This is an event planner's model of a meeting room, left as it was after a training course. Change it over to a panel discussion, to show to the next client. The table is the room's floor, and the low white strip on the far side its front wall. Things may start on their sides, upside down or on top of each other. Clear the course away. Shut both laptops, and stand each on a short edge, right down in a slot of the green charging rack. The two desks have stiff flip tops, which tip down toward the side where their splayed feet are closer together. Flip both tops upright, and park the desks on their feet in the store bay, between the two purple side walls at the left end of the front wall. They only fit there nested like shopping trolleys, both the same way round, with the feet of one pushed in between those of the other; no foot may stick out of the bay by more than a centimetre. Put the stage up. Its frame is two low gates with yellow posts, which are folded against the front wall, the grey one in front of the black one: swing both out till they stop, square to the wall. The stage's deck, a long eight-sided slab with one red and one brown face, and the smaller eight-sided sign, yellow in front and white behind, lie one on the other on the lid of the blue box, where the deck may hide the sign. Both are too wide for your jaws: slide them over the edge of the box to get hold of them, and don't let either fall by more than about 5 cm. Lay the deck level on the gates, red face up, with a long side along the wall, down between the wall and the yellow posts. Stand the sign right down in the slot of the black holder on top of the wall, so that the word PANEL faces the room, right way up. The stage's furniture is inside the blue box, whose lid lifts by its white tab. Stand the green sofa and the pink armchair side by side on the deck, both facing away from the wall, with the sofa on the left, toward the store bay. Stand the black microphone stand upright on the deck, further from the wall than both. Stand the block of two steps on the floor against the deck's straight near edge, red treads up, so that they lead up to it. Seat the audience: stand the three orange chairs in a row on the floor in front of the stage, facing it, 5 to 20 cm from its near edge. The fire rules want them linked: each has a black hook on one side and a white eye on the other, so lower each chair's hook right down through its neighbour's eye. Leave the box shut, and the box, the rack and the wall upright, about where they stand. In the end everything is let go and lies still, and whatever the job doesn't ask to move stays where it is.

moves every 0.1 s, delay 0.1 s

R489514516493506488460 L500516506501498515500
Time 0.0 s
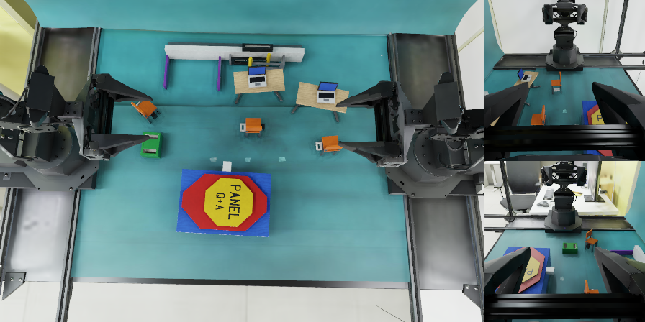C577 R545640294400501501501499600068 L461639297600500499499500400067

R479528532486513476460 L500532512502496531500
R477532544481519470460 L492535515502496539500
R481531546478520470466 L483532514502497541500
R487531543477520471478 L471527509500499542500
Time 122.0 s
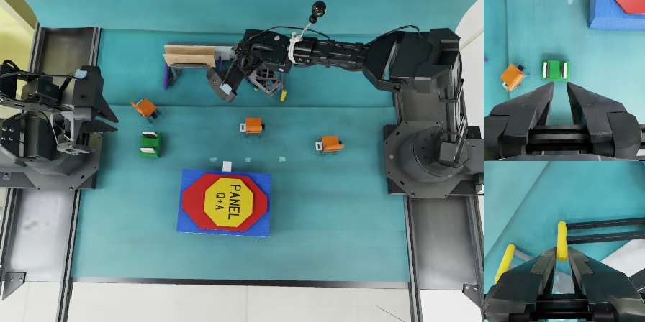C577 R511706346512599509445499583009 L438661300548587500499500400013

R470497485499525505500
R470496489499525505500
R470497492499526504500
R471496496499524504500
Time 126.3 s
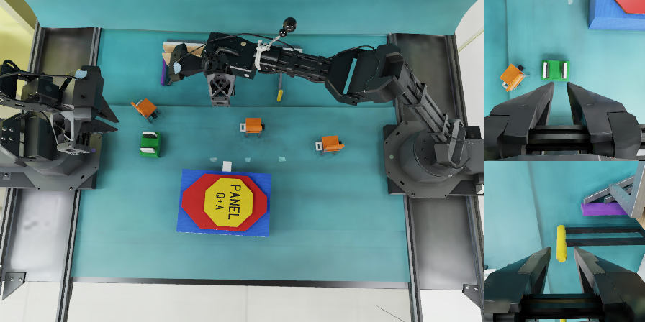C577 R492705341507600501506498600024 L438661300548588500499500400013

R501502499
R501491500 L522497490498501508512
R500480499 L543496480495503516512
R503464494500499502500 L555502468496504521508
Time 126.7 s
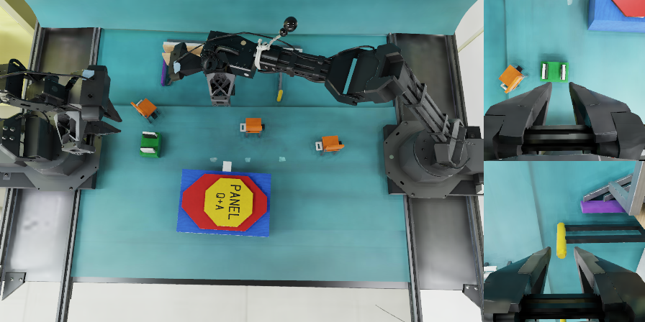C577 R492703341508600501506498600024 L445660298541591497498498400023

R506451489501499504500 L556508466497503521500
R515439481501499507500 L552515461499503520500
R524437474501499508500 L548521459501502518500
R531440468500498509500 L542527458503501516500
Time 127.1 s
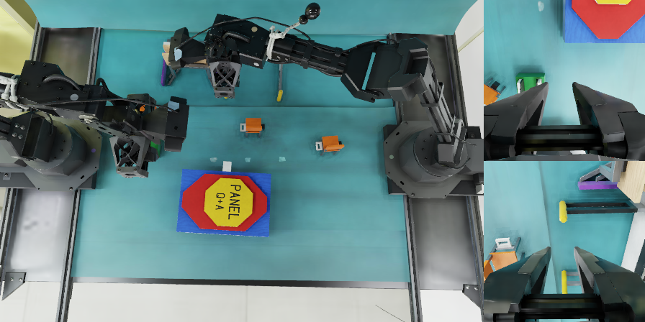C577 R496683338500600503507497600024 L464666285515599494497495400025

R535443464500497509500 L538530457504502515500
R542450464500497509500 L532534456504502514500
R547457464500498509500 L527537456505501513500
R552465464499499509500 L516522472503501508500
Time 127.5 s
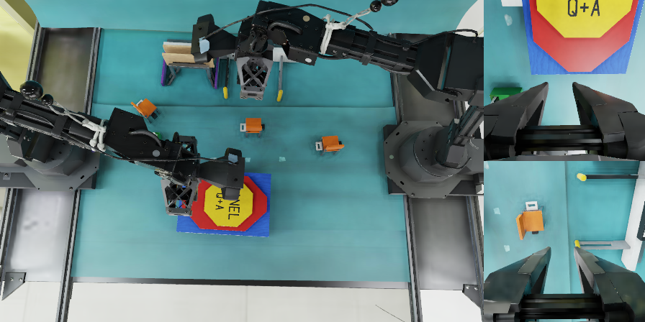C577 R510662327487599504505496600024 L476680269496600500496499400025

R556471465499498509500 L506506487
R560481464499498509500 L502495499
R562488465499498509500 L501493501
R564499465498498509500 L501492502
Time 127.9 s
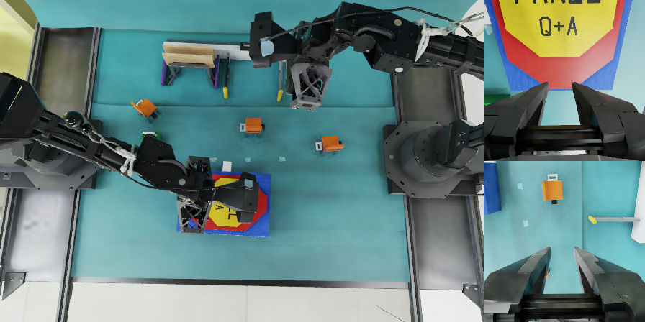C577 R528651317475597505505496600024 L477684265492600501494501400025

R565507467498498508500 L500493501
R564519469498498508500 L500493501
R563526470498498508500 L500494501
R560538473497498508500 L501494501
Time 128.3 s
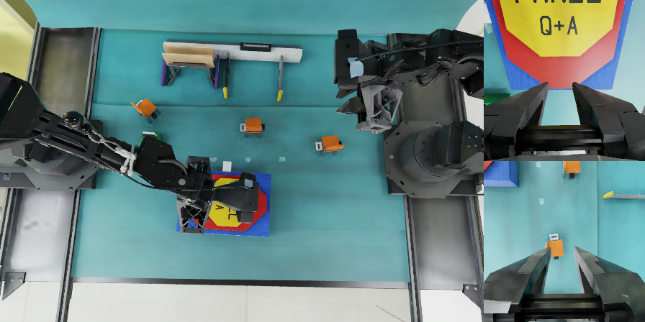C577 R554650305458591504504497600024 L477683265492600501494501400025

R558545475497498507500 L501496501
R535538484498499502500 L500498501
R513525491498499498500
R501518496498499495500
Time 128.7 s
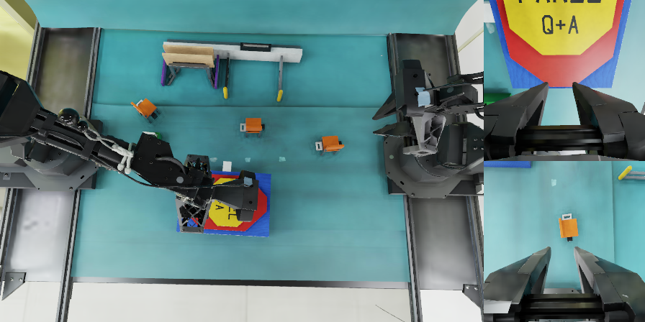C577 R569657299448586503503499600024 L477682265493600501495500400025

R498514498499499495500
R498513499499499495500
R498513499499499494500
R498511499499499496500
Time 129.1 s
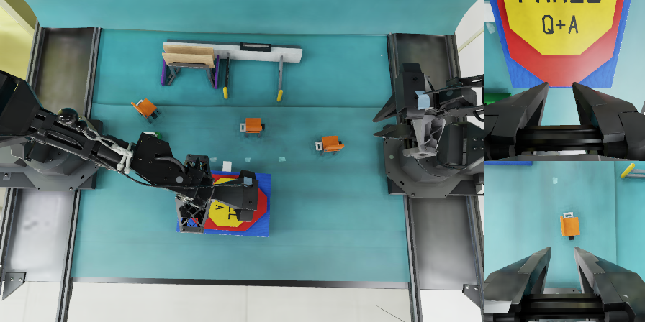C577 R569659299450587502503499600024 L477682265493600501495500400025

R499507499
R499503499
hold
hold
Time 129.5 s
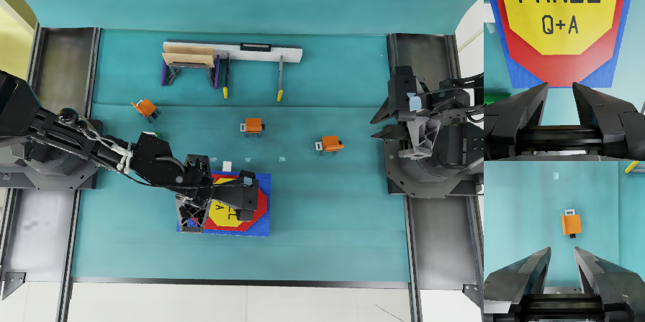C577 R569661298452588501503500600024 L477682265493600501495500400025

hold
hold
L499511500
L499520500
L498520500
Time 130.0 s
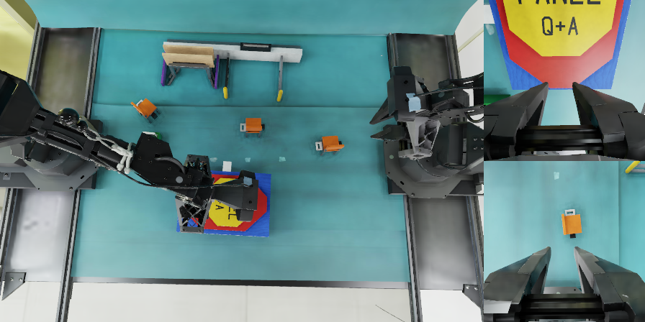C577 R569661298452588501502500600024 L478684265494600500495500400025

L499521501
L498521500
L498521500501500503500
L498519500501500503500
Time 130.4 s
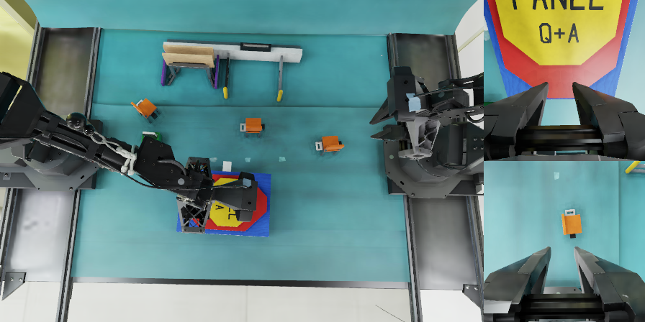C577 R569661298452588501502500600024 L478688265495600500495500400025

L498514500
L498514501
L498514501
L498514501
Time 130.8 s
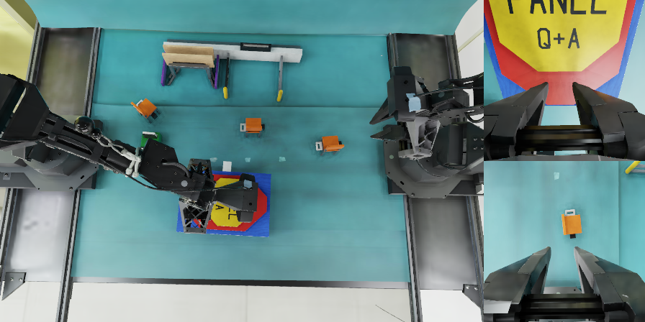C577 R569661298452588501502500600024 L478691265494600500495500400025

L498510501
L499506501500500501500
L499505500
L499505500
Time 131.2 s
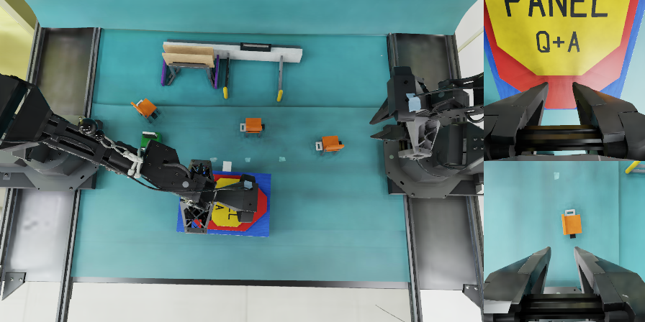C577 R569661298452588501502500600024 L478692265495600500495500400025

L498505501
L498505501
L497505501
L498505501
L498504500
L499504501
L499503500
hold
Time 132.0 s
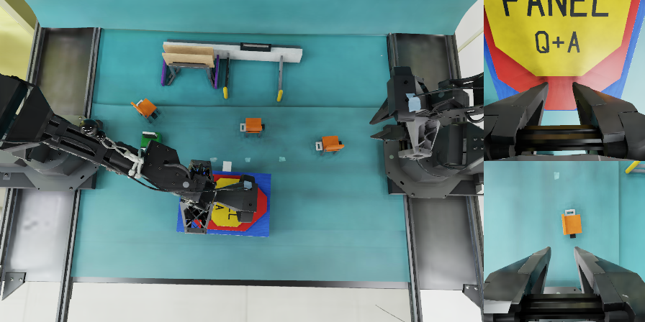C577 R569661298452588501502500600024 L478693265494600500495500400025

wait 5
L504501500
L507502500
L514501499
L521500500
L523501500
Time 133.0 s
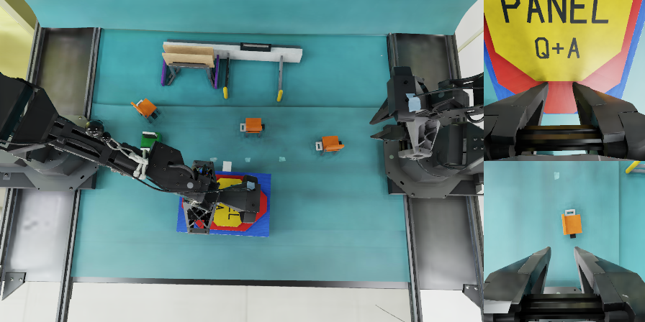C577 R569661298452588501502500600024 L481693265493600500495500400025

L524501500
L524501501
L525500500
L524501500
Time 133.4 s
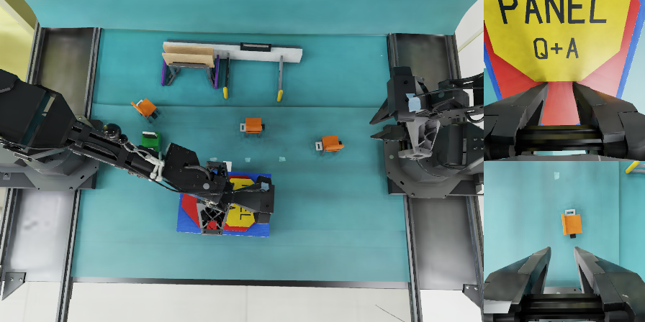C577 R569661298452588501502500600024 L487693264493600500495500400025

L522501500
L517501501
L515501501
L514501502
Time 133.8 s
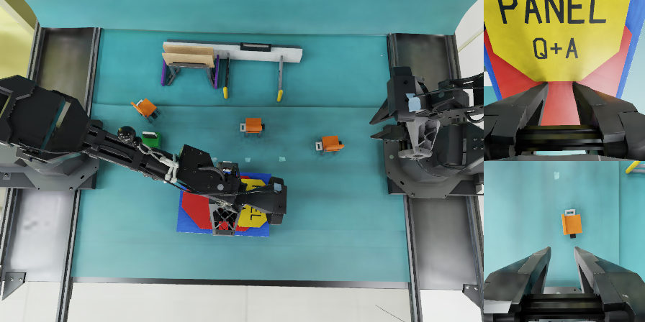C577 R569661298452588501502500600024 L492693264493600500495500400025

L514501502
L513501502
L511501502
L509500502
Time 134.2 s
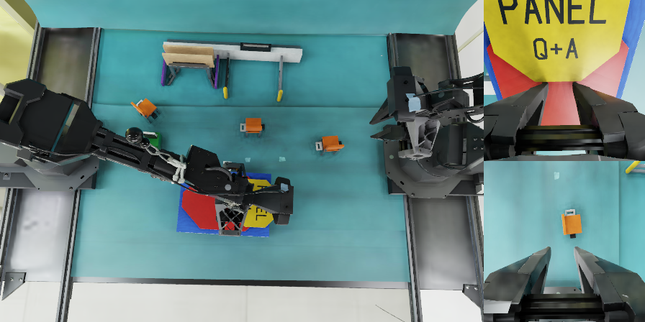C577 R569661298452588501502500600024 L495693264493600500495500400025

L505500502
L504501502
L504500502
L504500502
L504500502
L504499502
L504499503
L504500502
L504500502
L504500502
L503499501
L504500501
L503499502
L503500503
L503499502
L503499501
L503500502
L503500502
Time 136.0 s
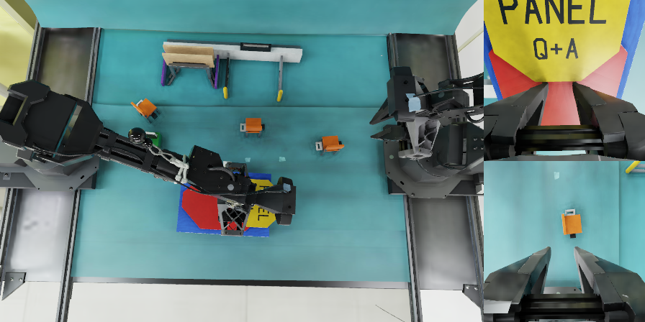C577 R569661298452588501502500600024 L496693264493600500495500400025

L502499502
L502500502
R502512506509491491500 L499486504
R504524511518481483500 L494472506
R504529514523474478500 L484453518498499495500
R504529516525473477500 L477437526496500490500
R503525517525473477500 L466435534495500487500
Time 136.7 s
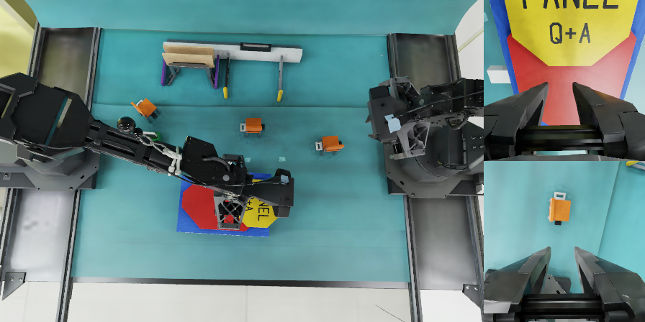C577 R570670303471595513473479594024 L493683270496600499495499400025

R503522517525472477500 L458442539495499486500
R501519517524471478500 L450451537496499485500
R500516518524470478500 L445457535497499485500
R498513517524471478500 L440467532497499485500
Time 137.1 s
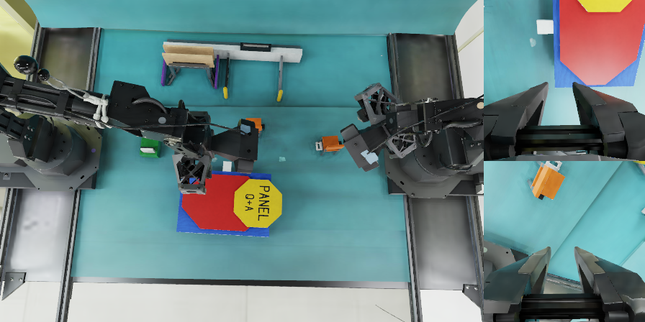C577 R570676309489594533435468569024 L478665285514599495496495400025

R496510516524470478500 L436475531498499485500
R493508514524470478500 L431487527500498484500
R492506514524470478500 L429495524501498483500
R489504511525470478500 L430510518502498482500
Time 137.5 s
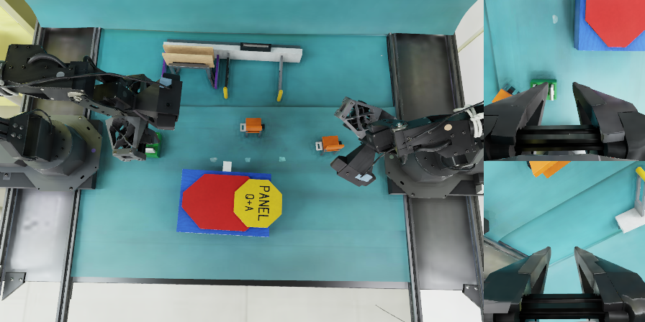C577 R567679313497583555408476531024 L455657297534594495497496400025

R487502509525470479500 L431522516504498482500
R484500505525470479500 L456521508502499489500
R481498503525470479500 L481514501500499497500
R479497500526470479500 L496509497
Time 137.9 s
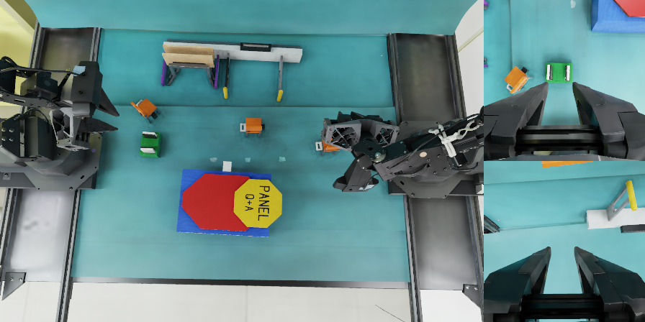C577 R560680315492566575400499490024 L438660302550586501500501400025

R477496496527470479500 L499507496
R476496492527470480500 L500506496
R475496488527470480500 L500506496
R474497483528470481500 L500505496
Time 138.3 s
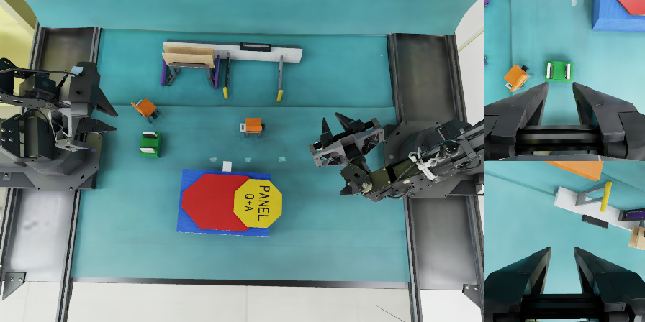C577 R551679312476546586414531460024 L437661302550587500499501400025

R474497479529470481500 L500504498
R474498472529470482500 L500502499
R475498469529470483500
R477500464531470484500
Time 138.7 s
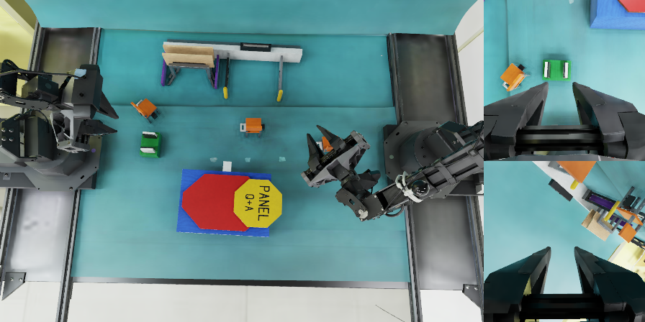C577 R540680302453526584443564449024 L437662301549587499499500400025

R478502460531470485500
R481505454532469486500
R483506451531469487500
R488509447532469489500
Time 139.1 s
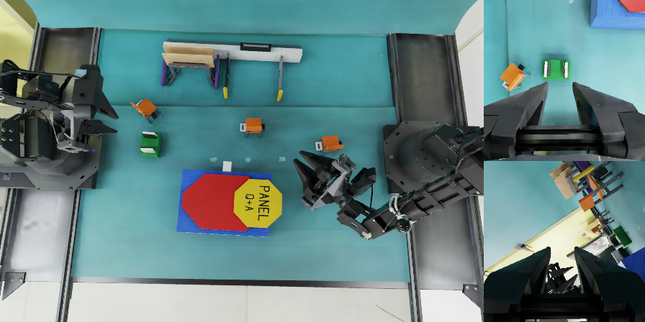C577 R532683286428510568475588461024 L437662301549587499499500400025

R492510444532469490500
R498514441533469491500
R502516440532469492500
R504509461521479496500
